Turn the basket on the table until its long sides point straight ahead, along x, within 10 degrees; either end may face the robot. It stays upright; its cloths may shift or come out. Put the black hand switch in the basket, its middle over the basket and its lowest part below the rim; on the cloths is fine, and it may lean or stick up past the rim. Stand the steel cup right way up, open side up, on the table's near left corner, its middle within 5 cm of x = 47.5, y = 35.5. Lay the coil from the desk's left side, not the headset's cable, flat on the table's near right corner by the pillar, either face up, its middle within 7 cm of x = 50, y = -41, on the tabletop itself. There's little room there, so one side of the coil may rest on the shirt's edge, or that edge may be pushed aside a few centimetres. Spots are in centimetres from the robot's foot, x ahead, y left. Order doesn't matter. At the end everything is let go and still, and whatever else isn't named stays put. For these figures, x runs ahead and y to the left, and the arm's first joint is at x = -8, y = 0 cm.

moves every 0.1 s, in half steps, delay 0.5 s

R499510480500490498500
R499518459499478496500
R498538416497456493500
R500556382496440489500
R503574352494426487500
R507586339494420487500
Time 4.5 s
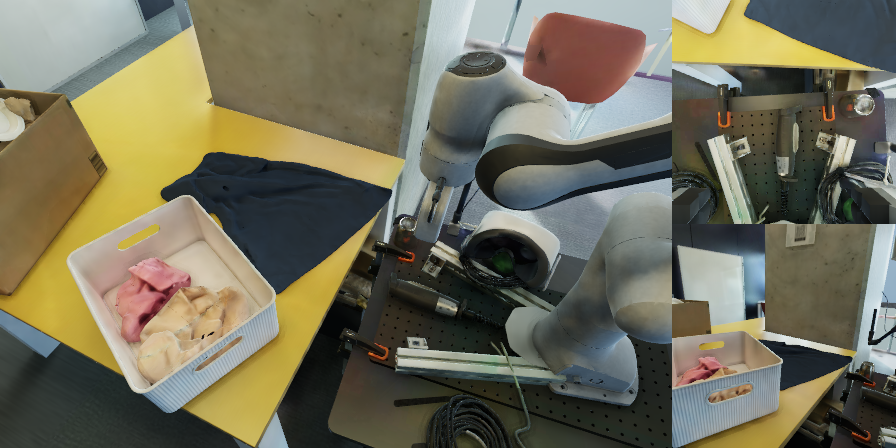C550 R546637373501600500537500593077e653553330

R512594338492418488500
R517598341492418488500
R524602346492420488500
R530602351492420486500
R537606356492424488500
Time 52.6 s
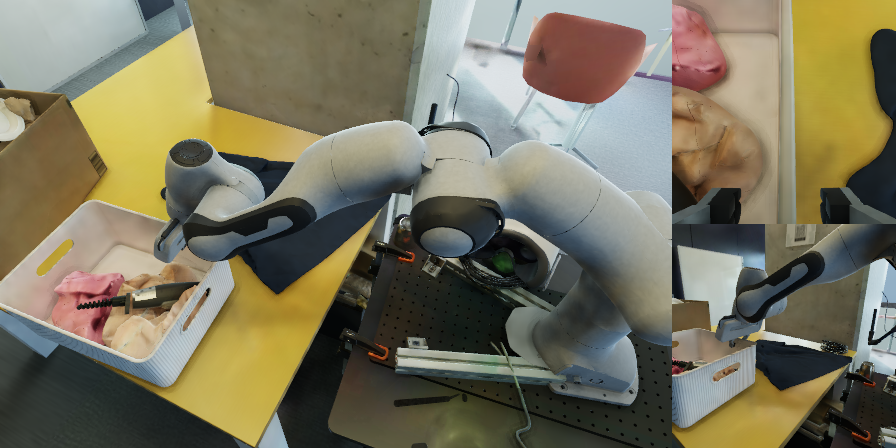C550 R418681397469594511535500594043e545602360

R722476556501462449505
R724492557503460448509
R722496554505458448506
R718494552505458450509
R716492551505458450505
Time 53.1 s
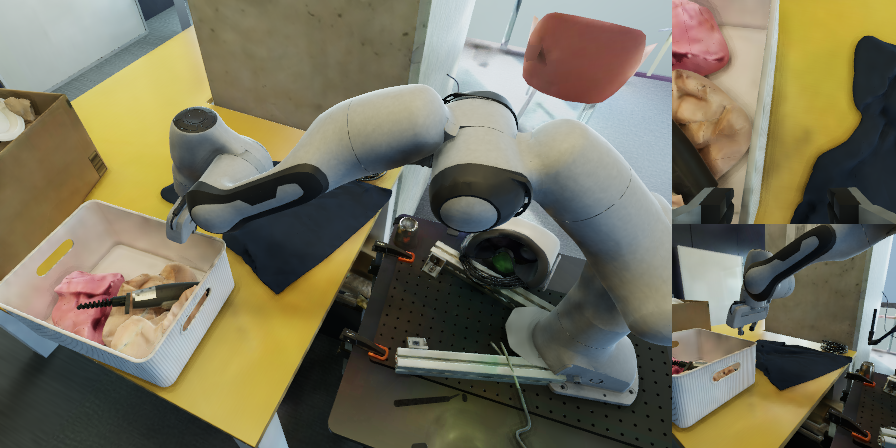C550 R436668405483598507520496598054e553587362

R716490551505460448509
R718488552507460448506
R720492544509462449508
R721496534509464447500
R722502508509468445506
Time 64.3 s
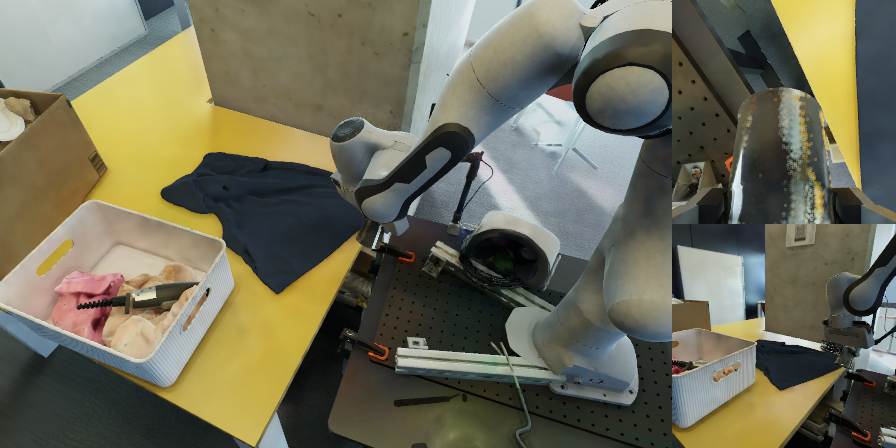C550 R524686409520598496434516573053e586556363

R406522455444466555500
R403530453442464555500
R410554456446466545500
R417574461449466538500
R432586470461474528500
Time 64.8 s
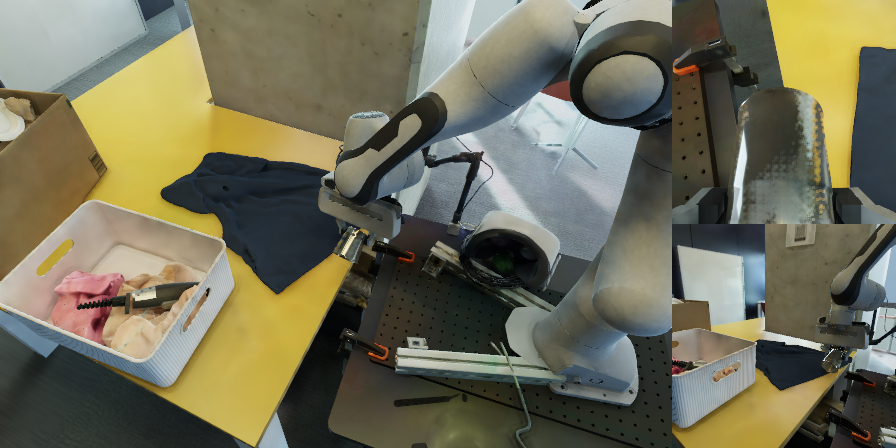C550 R511687398490592463416512553053e585559370

R443588476468480521500
R458574485479488517500
R469556491486492512500
R476532496492494511500
R482514499494496509500
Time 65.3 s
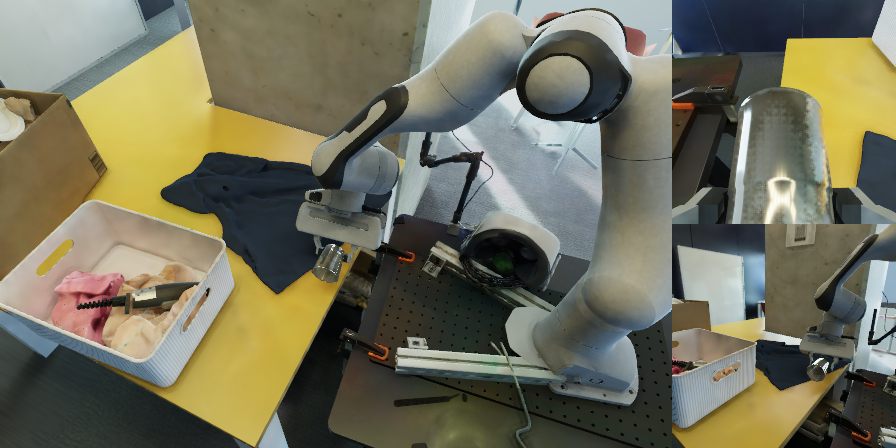C550 R498697390482572433405505531053e578571383

R486502500498496510500
R490500500499498508500
R492500499499498508500
R492500499499498508500
R492500499499498508500
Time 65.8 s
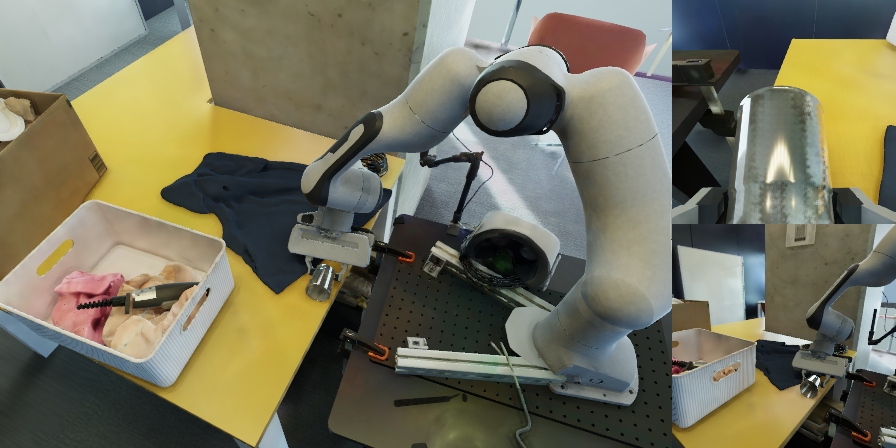C550 R494710388483565426404504526053e572584391

R492500499499498508500
R492500499499498508500
R492500499499498508500
R492500499499498506500
R492500499
R494500497
R496500497
R496500497
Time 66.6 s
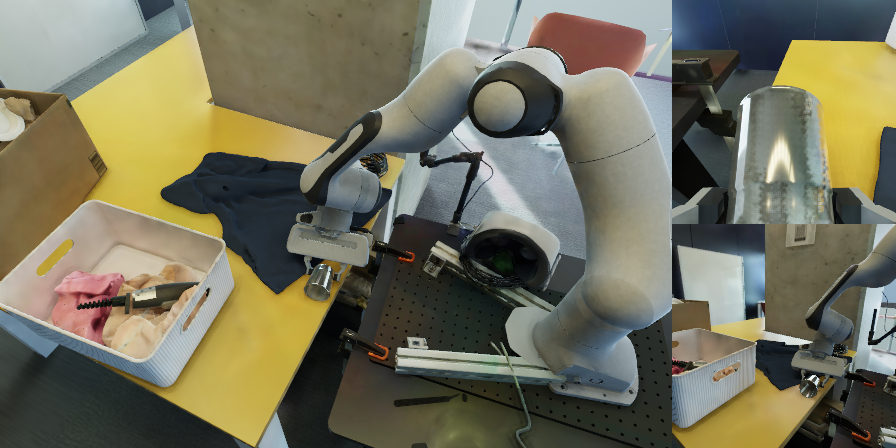C550 R494710388482565426403502525053e571585392

R496500497
R496500497
R496500497
R496500497
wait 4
R500500498500500500514
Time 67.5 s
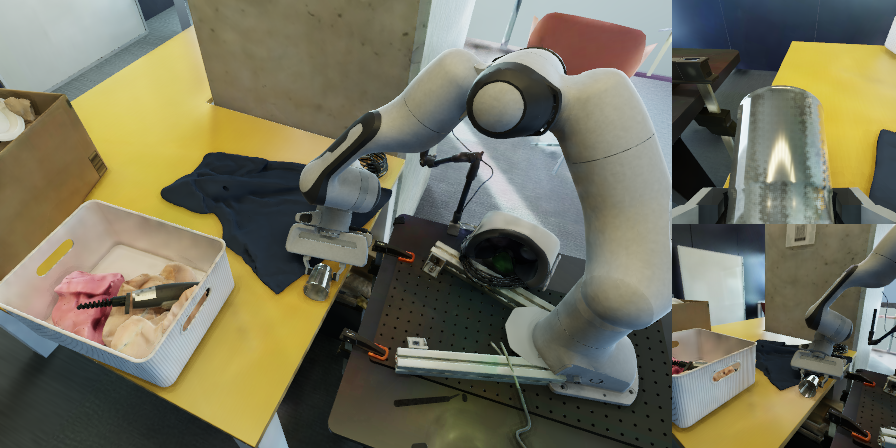C550 R493710388482565426403501525053e571585392

R500500498500500500511
R500500498500500500507
hold
hold
R500496502
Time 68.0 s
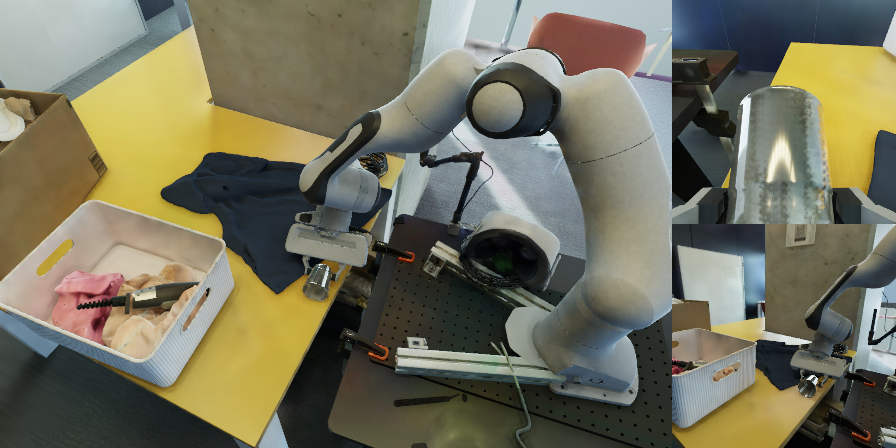C550 R493710388481564426403500525056e571585392

R500496502
hold
R502494500511500498500
R502492498517500495500
R502486498534500490508
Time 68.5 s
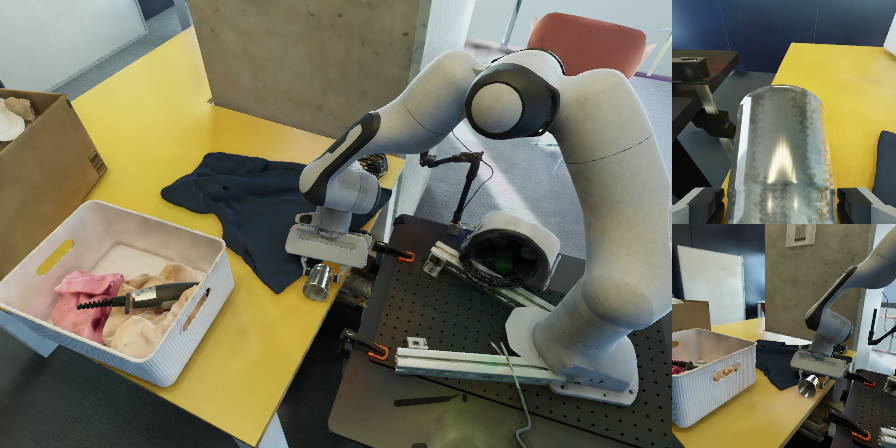C550 R493710388481564426403500525062e571585391

R509476495545500485508
R515470493556500481508
R522464492558500480500
R526462490561500478506
R530464493561500478505
R531470495560500480505
R530474493560502482500
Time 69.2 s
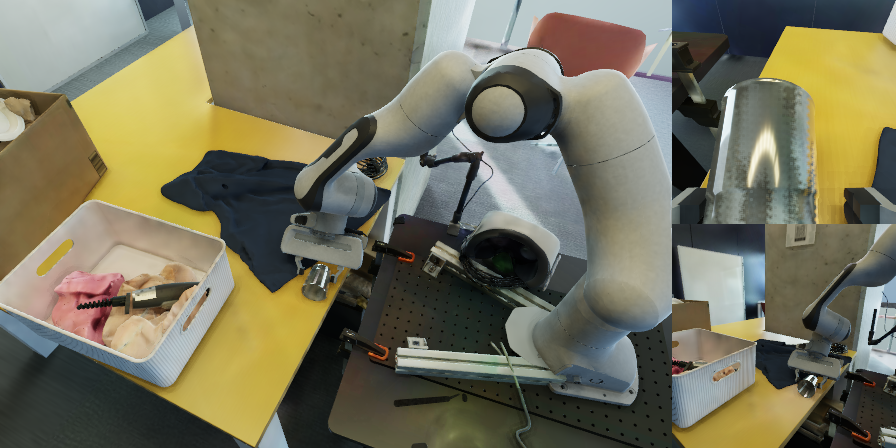C550 R489711388482575437403498526070e569582386

R528480491558502482500
R526484490558502484500
R524484488557502485500
R522484488557504485500
R520484487557504487500
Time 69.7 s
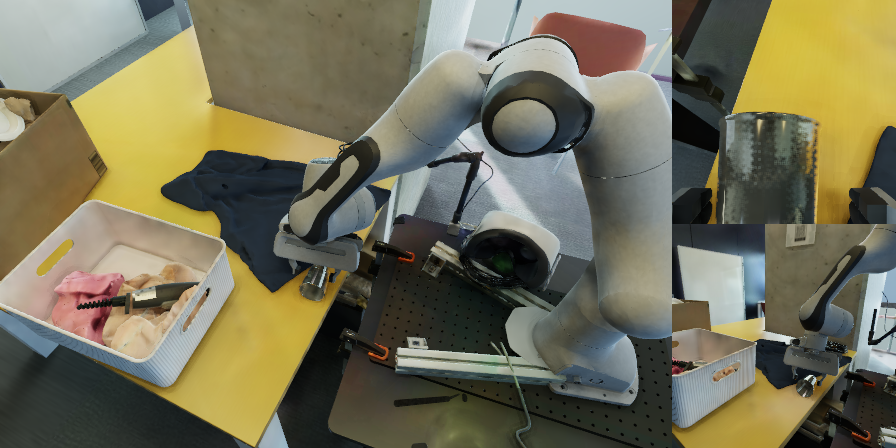C550 R489707386493595471403500524076e565574369

R518484487557504487500
R518486487555502489500
R516492489555502489500
R518500491555502487500
R517506495555502485500
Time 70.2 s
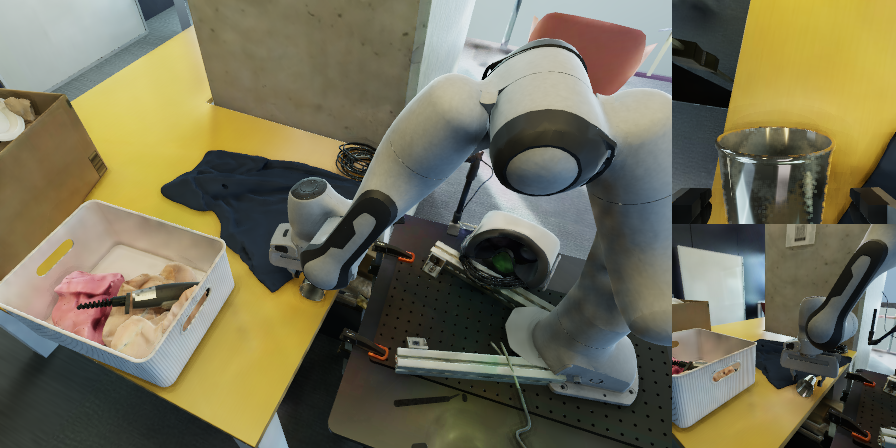C550 R489706384503600503403502524076e562571353

R514516502557502485500
R509522508559502486500
R504526515555502487500
R501528520551502488500
R502528523546502492500
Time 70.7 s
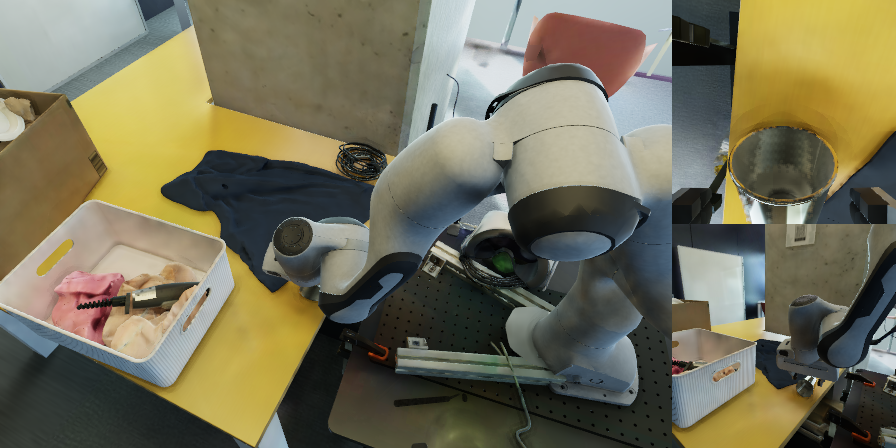C550 R490703380511592538403501524076e560574331

R502524525540502493500
R504520525536502494500
R504514523527500497500
R504508521519500497500
R505504519514500500500
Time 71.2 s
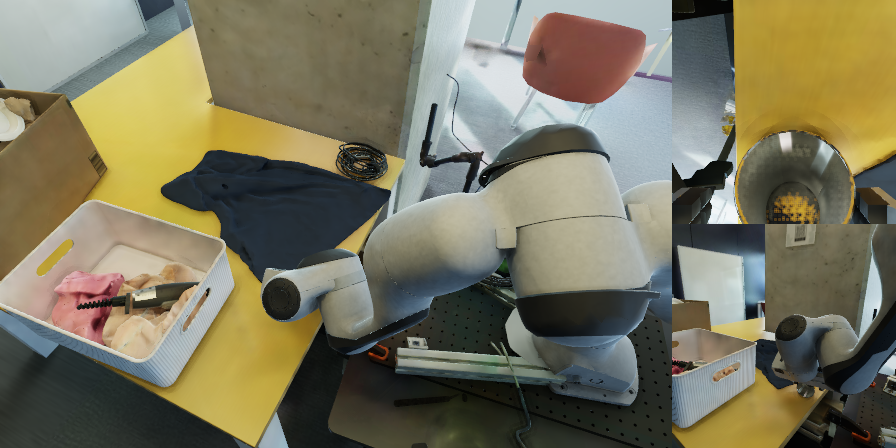C550 R491706379517578561403502525076e558581317

R507500517510502500500
R507498515508502499500
R510500514508502499500
R510502514508502499500
R510502514508502499500
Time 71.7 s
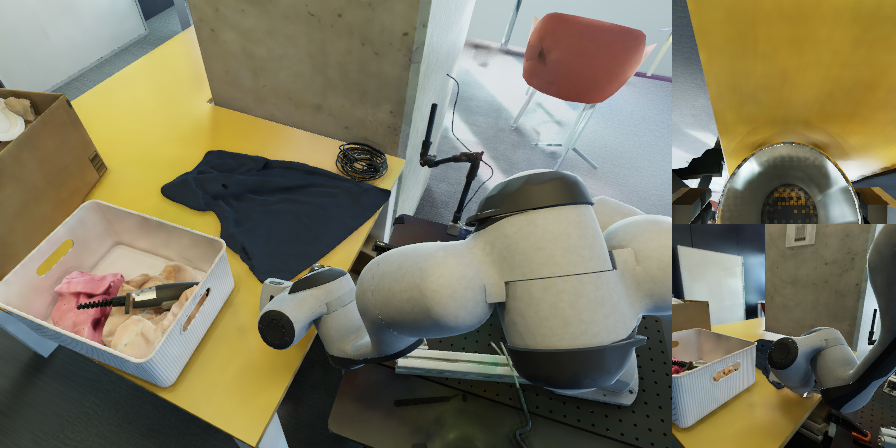C550 R490708380519569570403501525076e556588311

R510502514508502499500
R510502514508502499500
R510502514508502501500
R510504514508502501500
R510504514508500501500
R510504512508500499495
R510504512508500499495
R510504512506502501491
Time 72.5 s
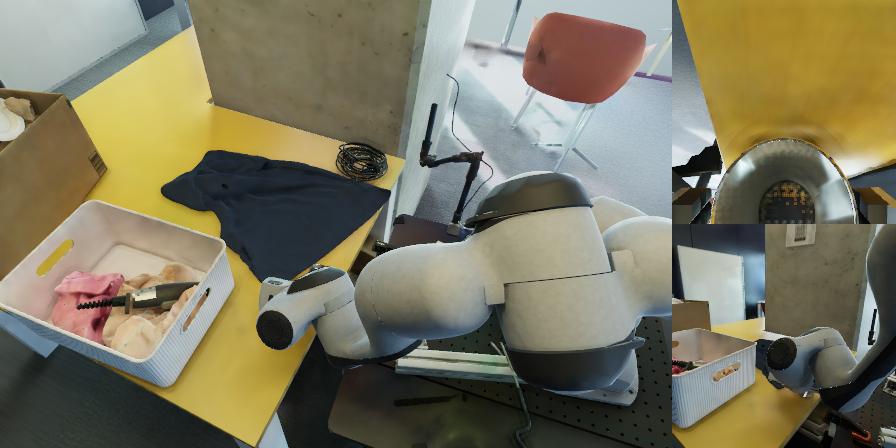C550 R490708380519569570403501525076e556589311

R510504512506502501491
R510504512506502501491
R510504512506502501491
R510504512506502501495
R510504512506500499495
R513490506504500499495
R514476500502500498506
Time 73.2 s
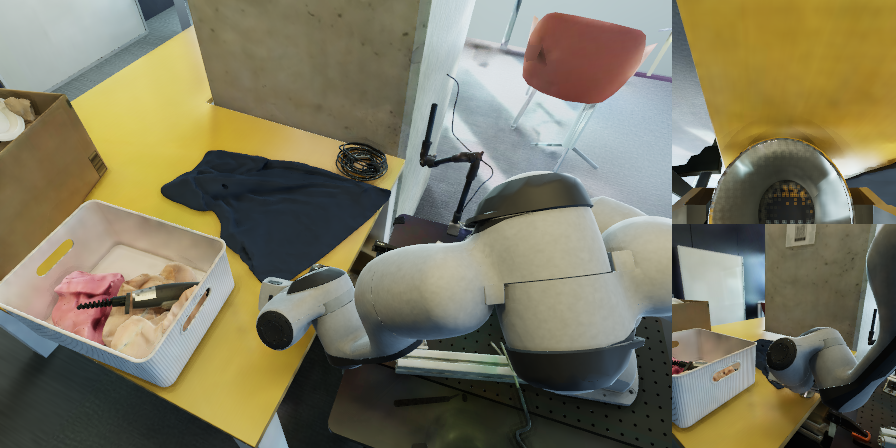C550 R490708380519569570403501525063e556589311

R518450489500502500500
R520426477
R513406445487514514500
R510396419473526526500
R501416401459538538500
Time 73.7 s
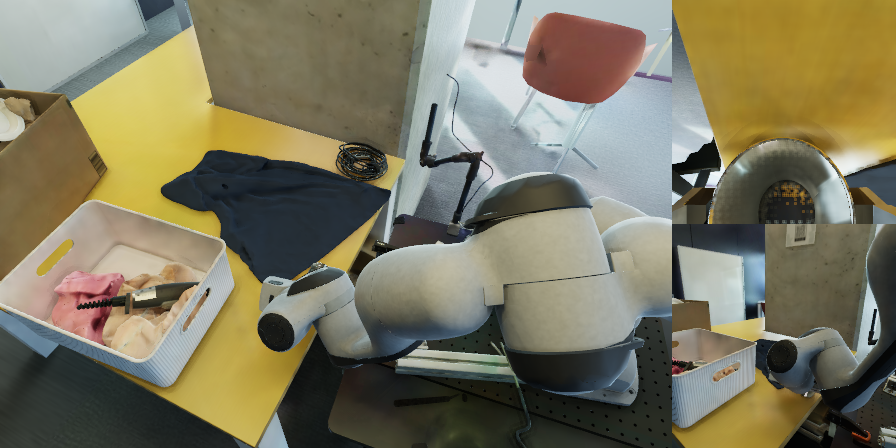C550 R490708381519567572403500525063e557588310

R493438397450546544500
R489462399445552547500
R482480402445552549500
R476488405445552551500
R471488408446552552500
